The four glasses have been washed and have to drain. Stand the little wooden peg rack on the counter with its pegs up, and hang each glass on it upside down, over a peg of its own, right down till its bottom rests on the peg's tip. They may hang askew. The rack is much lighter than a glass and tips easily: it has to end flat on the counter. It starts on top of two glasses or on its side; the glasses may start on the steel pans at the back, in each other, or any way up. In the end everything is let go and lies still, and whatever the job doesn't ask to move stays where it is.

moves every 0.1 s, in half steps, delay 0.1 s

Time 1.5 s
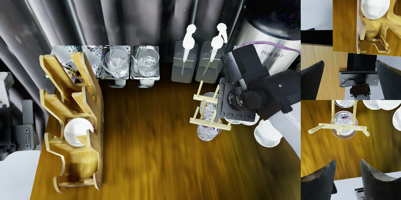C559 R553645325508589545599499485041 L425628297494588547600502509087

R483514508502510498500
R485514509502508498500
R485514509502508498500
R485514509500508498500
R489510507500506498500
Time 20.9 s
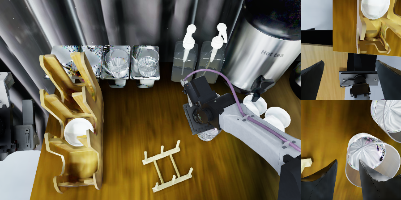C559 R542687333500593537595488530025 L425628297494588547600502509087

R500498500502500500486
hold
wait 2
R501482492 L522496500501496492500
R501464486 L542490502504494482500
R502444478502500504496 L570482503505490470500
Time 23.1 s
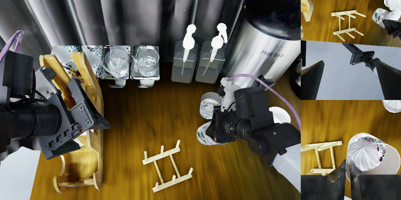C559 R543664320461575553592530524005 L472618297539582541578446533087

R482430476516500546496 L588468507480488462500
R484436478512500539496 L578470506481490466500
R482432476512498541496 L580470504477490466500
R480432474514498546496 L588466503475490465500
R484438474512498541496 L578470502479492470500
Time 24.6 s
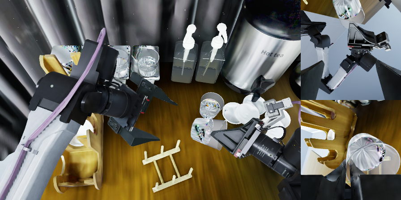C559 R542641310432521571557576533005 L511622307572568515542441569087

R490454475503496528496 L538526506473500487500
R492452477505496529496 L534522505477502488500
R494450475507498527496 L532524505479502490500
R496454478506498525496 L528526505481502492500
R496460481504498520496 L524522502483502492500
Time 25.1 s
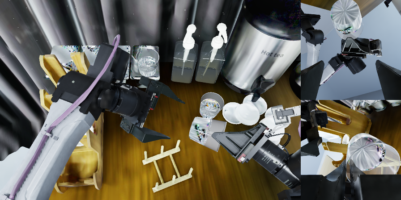C559 R541635306430507571544582536005 L517626310576565508537447576087

R498462484504498520496 L518514498486502495500
R498462484504498520496 L515510495488502495500
R498460484506498521496 L513508495492504497500
R498460484504498519496 L513508495492504497500
R499468488503500512496 L511508495494504497500
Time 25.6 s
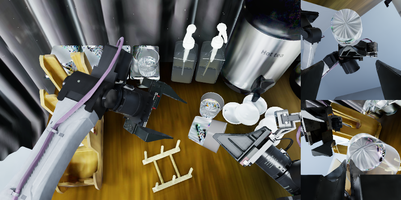C559 R541632304430497571535586538005 L518628311577563506536450579087

R499472492503500508496 L511508495494504497500
R499474494503500506496 L508506497494502497500
R499476494506498505496 L506504499
R499476494506498505496 L502504500
R499476494506498505496
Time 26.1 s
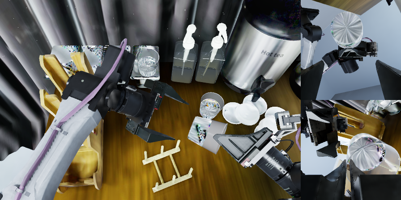C559 R541631304430495571532587537005 L519628310578563503536451580087

R499478494
R500482496
R500484498
R500486498
R500488500
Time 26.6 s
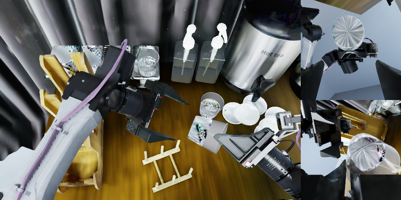C559 R541630303430494571531587538005 L519629310578562502536452580087

R500488500
R500488500
R500490500
R500492500
hold
hold
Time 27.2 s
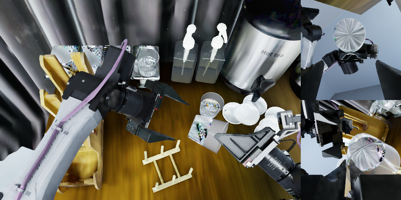C559 R541628303430493571530587539005 L519629310578562502536452580087

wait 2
L514510501
L526520501
L545536496
L555548497
L556554500497498506500
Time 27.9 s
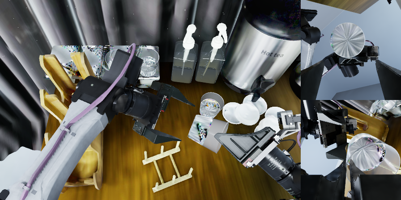C559 R541628303430492571530587539005 L525632311579561503536449578087

L554556501495496508500
L542546504495494508500
L534536505495494506500
L518522506497494506500
L506514505499494506500
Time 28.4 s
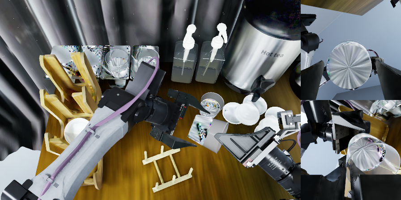C559 R541628303430492571530587539005 L535640310579561502537450579087

L502508504
L500506502
L502504502
hold
L500500500502500502460
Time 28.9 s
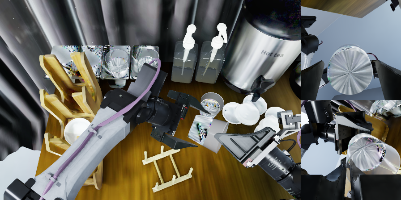C559 R541628303430492571530587539005 L535641311578563503536452580087

L500500500502500500460
L500498502500500500460
L500498500500500500460
L500498500500500500460
R500500500500500500530
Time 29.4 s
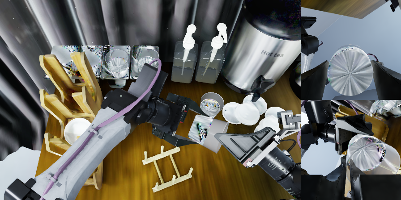C559 R541628303430492571531587539005 L535642311577563503536452580071

R500500500500500500530
R500504500498500500521
R500514500 L502494496
R500514502494500499500 L500494498
R500514502 L500494498
R500512502 L502494498
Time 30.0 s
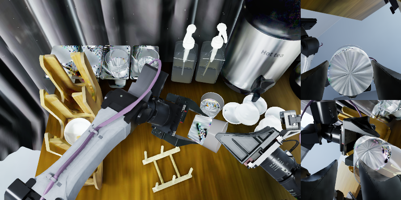C559 R541626302430490571530586542034 L535642311577564504536452580071

R515512493 L502492498
R529510487 L502492498
R547508474 L502492498
R554512465496494500500 L502492498
R546518460494488499500 L496494496508506503490
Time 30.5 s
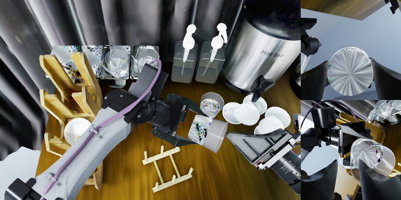C559 R549625302435489575534585541034 L535642311577564503536452580071

R530522459492484501500 L491494491513510507490
R507528467488482503500 L485492488527516513490
R494528475487482505500 L481488490538520518490
R491524485490486503500 L477488488546522523490
R495522493492492503500 L473486487552524523490
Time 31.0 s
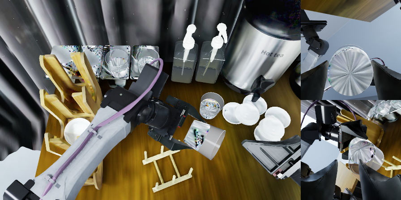C559 R555625297431490572533584543034 L533644307572570500546452574071

R498520498492496503500 L471482487554526525490
R500520502492498503500 L465476485556526526490
R500516502494500503500 L465466487560526524490
R502510502 L463462484560526522490
R502506502 L461462486560526524490
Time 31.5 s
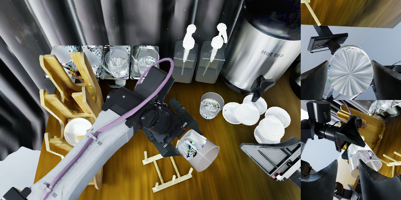C559 R554627296430492570531586541034 L528647302560580506566447552071

L459466486558524526490
L457474486556524528490
L455482486554524527490
L453496485553522529490
L449510485551522533490
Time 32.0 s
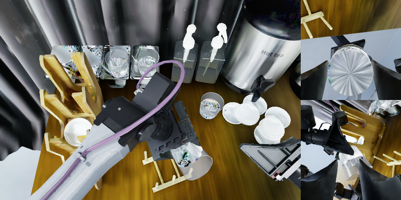C559 R554627296430492570531586541034 L524644297551584519581446523071

L451518487551522533490
L449522491551520533490
L449522491551520533490
L446520493551520533490
L446520493553518533490
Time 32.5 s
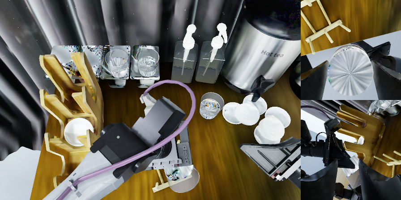C559 R554627296430492571531586540034 L518650291542585532590457495071

L446520495553518533490
L444518495553518535490
L446516501551516533490
L453508507542508526490
L455504512538506524490
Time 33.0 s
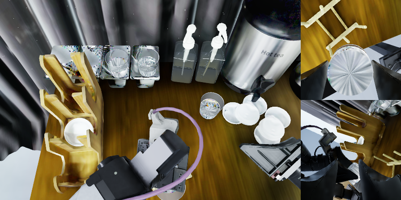C559 R554627296430492571531586540034 L513657286536581546592475471071

L459502512534504521490
L461502508532504521490
L463498508532502519490
L467494513527500515490
L467494513527500513490
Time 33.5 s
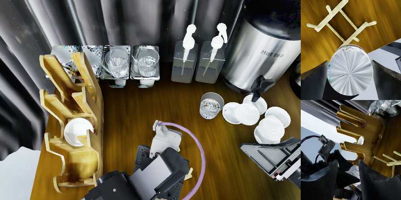C559 R555627296430492571531586540034 L509660285532578554591489461071

L467494513527500513490
L467496507529500515490
L471492511525498513490
L472490515521496510490
L474486520517494508490
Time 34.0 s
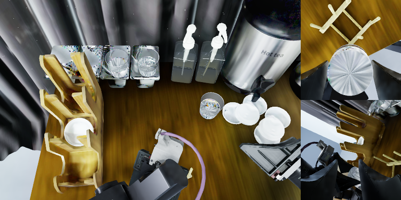C559 R555627296430492571531586540034 L508662284532575558590496456071

L476486518516492506490
L476486516516492504490
L476486516516492504490
L481488514512492503490
L487492513510494505490
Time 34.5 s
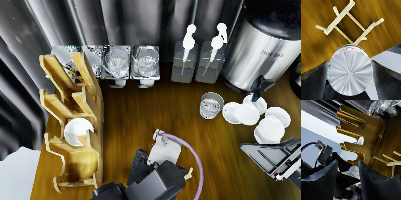C559 R555627296430492571531586540034 L506661285531573561590498457071

L491498507506496505490
L496500504
hold
hold
hold
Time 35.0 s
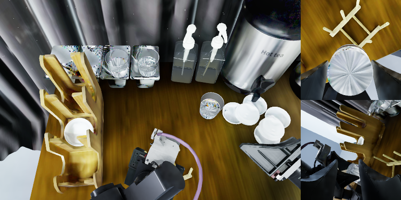C559 R555627296430492571531586540034 L505660286528571565591502459071

hold
L502514498500500498490
L502526498502500496490
L498546496
L496558496502500498490
L500562498
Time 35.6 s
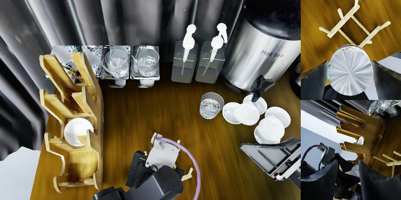C559 R555627296430492571531586540034 L505666286529570566591501458071

L502558498
L504548500
L506546503
L506544503
L504540502
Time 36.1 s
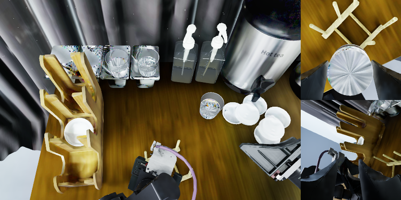C559 R555627296430492571531586540034 L506675286531568567591500458071

L504534502
L504530502
L502524500
L502524500
L504526502
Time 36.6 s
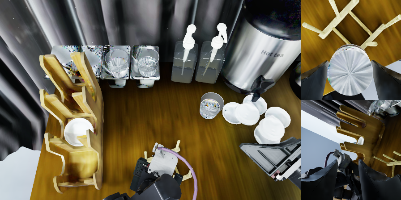C559 R555627296430492571531586540034 L507679287530568566591500458071

L504528502
L502524500
L500518500
L500512500
L500512500
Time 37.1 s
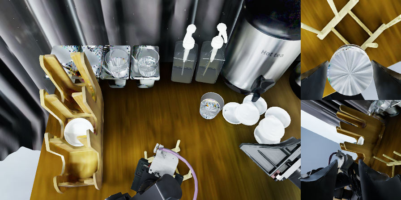C559 R555627296430492571531586540034 L508681287530568566591500458071

L500512500
L500512500
L500510500
L500508500
L500508500
L500508498
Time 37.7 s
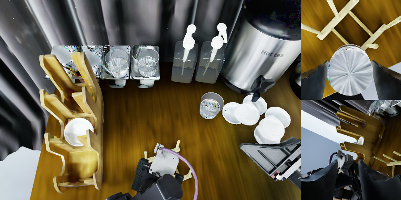C559 R555627296430492571531586540034 L508682287530568567591501458071

L498508498
L498508498
L500508498
L500508498
L498508498
L498506496
L498506496
L498506496498500500518
L498506496498500500518
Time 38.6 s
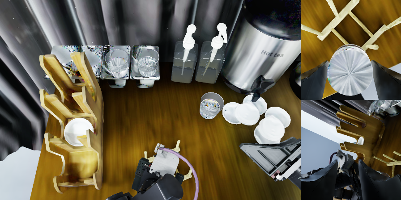C559 R555627296430492571531586540034 L508682287530568567591501459071

L498506496498500500515
L498496498
L500494498
L500492500
L500492500
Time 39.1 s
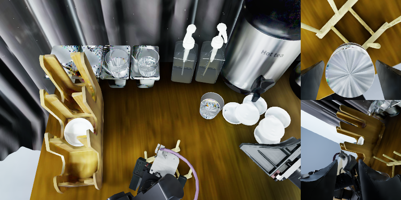C559 R555627296430492571531586540034 L508684287528570566591502459087

L500478498
L500468496
L501442492
L509416493505500494500
L516394520511498487500
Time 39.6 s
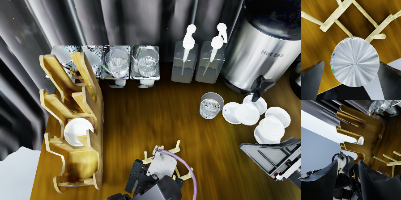C559 R555627296430492571531586540034 L504681284526573563591504458087

L518390544516494481500
L507414569520492484500
L500438586521490486500
L497450590521492488500
L497458590523494492500
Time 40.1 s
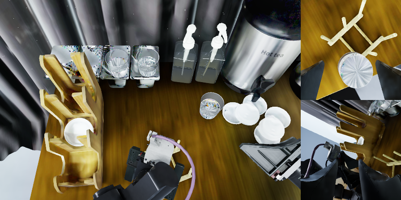C559 R555627296430492571531586540034 L506668293530564571593498464087

L499464592522496496500
L499470596522496498500
L499478568514498501500
L499474570516496500500
L502466581520496496500
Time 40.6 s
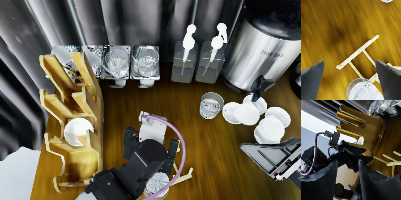C559 R555627296430492571531586540034 L504665309528553580595497469087

L498464598524492496500
L497474570516496502500
L497480570518494504500
L500478584522492500500
L494480600526488501500
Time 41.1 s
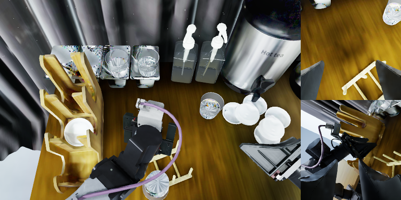C559 R555627296430492571531586540034 L504662324526540588596496473087

L488492601524486502500
L486496601524484504500
L486500601523484506500
L487496573518486506500
L485498573518486506500
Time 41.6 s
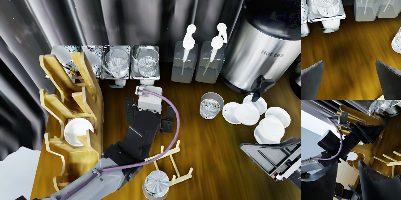C559 R555627296430492571531586540034 L504664340520528594598498480087

L488494585522484504500
L484500601524480504500
L483506575515484508500
L481504570515484508500
L485494575518484504500
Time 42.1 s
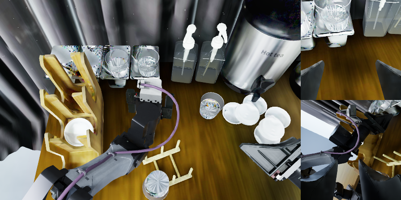C559 R555627296430492571531586540034 L503666354513517598599500487087

L484498579518482504500
L481506568514482505500
L483504555512486505500
L485498547512488503500
L486494545510488503500
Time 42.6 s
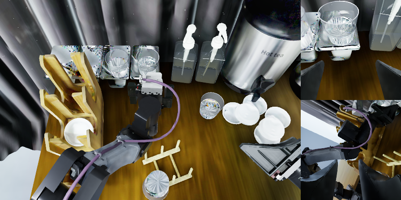C559 R555627296430492571531586540034 L502668364506509599600500494087

L486496541510488503500
L486496539508490503500
L486498537508490505500
L486498537508490503500
L486498537508490503500
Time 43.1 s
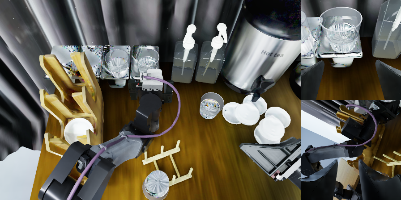C559 R555627296430492571531586540034 L502668369503505600600500497087

L487500531506492503500
L486498525506492503500
L488496521506494503500
L488496519504494502500
L488496519504494504500
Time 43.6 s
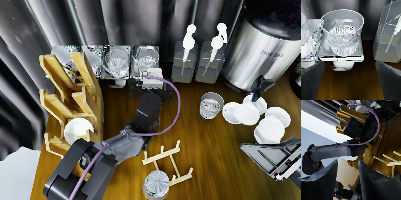C559 R555627296430492571531586540034 L502668371502503600600500498087

L488496519504494504500
L490498515502494502500
L495500508
L498498504
hold
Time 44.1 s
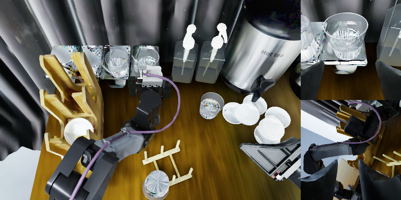C559 R555627296430492571531586540034 L500668373499501600600502501087

hold
hold
L496504516
L493506531504500498500
L491512551
L492518560
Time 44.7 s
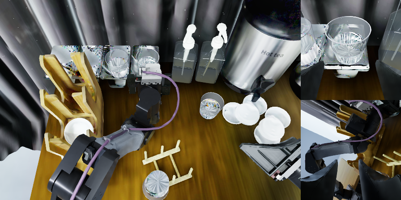C559 R555627296430492571531586540034 L499668377497500600600501503087

L499514548502506500500
L506512539502508500500
L511512533500508500500
L513510529500508500500
L512510525498508502500
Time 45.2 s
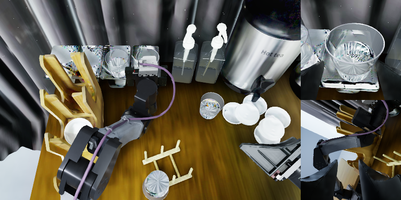C559 R555627296430492571531586540034 L497670387495498600600500505087

L510510521498506502500
L511508513498506502500
L511508511500506500500
L509510513498506500500
L509512515498506502500
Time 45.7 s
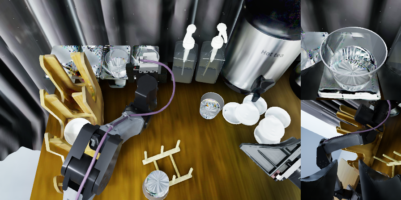C559 R555627296430492571531586540034 L497671391495498600600500505087

L506512517498506502500
L509510511498506500500
L510508505498506500500
L510506501498506500500
L508506501498506500500
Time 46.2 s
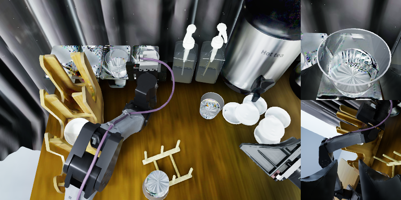C559 R555627296430492571531586540034 L497672394496498600600501504087

L510506501498506500500
L510506501498506500500
L508504499
L506502499
L502502498
L500502500
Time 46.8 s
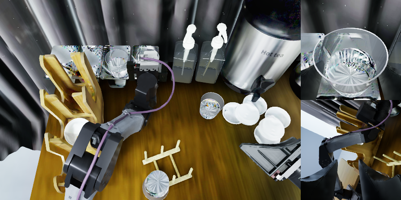C559 R555627296430492571531586540034 L498672394498498600600501502087

L500502500
hold
hold
hold
L498500500500500500460
L498502500500500500460
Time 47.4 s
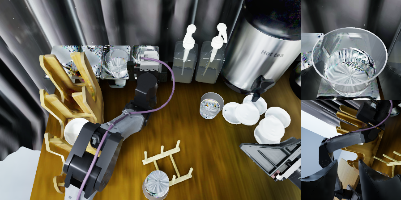C559 R555627296430492571531586540034 L498673394499499600600501501081

L498502500500500500460
L498502500500500500460
L498502500500500500460
R478504500504496496540 L505484494
R456506498511492491540 L509468491
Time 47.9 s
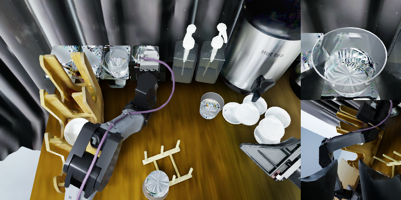C559 R554627296430492571530586540043 L498673394499499600600501501075

R432510497519490486535 L510448477498500496490
R426508499528492481514 L514428461497502492490
R437508506528498481508 L512420457501502490490
R441510512528502481500 L510404443502504480490
R436514514526502480500 L511388429503508472490
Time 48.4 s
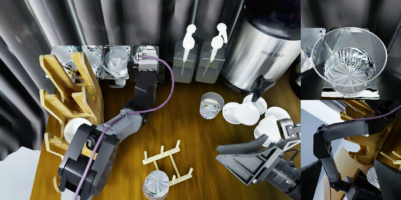C559 R539630293420491559529580552087 L497672390498506600600500501075

R436518516524502482500 L514378423505508466490
R436516516526504482500 L516368421508510461490
R434514516528502481500 L516370417506510458490
R434518514526500480500 L516380415502510460490
R433516511526500480500 L514382415502510458490
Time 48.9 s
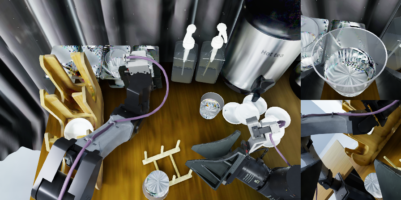C559 R523633293414492551532569564087 L495663377502514599599485500075

R431508507528498483500 L515386413502510458490
R433500505528496485500 L515390413502510458490
R443490508527498489500 L513392413500508458490
R451480505525498490500 L513394411500508458490
R458474502525496494500 L512398415500506458490
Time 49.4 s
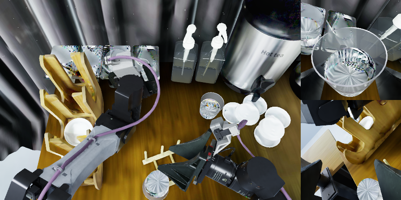C559 R508642293411500545537558573087 L494651360508523597593463501075

R472468503520498498500 L511398413500506458490
R486470503514500499500 L509402410496506455490
R492468499512500503500 L508410416498506460490
R492468497510498503500 L508418414496504455490
R492470495510498503500 L505432406491504453490
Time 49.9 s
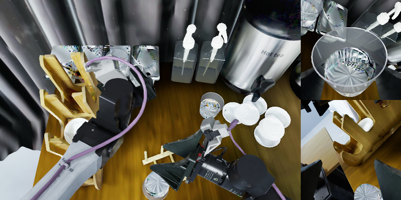C559 R506641294411499545538553576087 L493641347513529595584447504075

R492470495510498503500 L503454404487502448490
R494478497506498503500 L503462410487500446490
R498486498 L500474416483498446490
R500492498 L498482417481498446490
R500496498 L496482419481496446490
